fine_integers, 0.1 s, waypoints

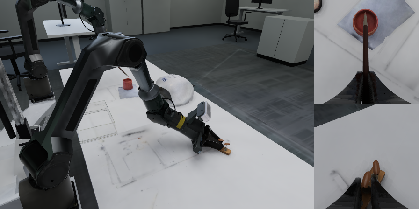R 472 -316 22, 67 -59 -45, -66 -75 -1, 10. L 338 325 142, 17 -25 -95, -82 -57 0, 6. Camera 58 -661 458, 42 76 -50, 88 -48 0
47190,-31578,2219,22467,-8612,13824,974,33780,32460,14171,26270,-13810,4065,605

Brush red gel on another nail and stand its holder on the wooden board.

47145,-31638,2066,22480,-8623,13778,396,33686,32414,14225,26288,-13820,4060,0
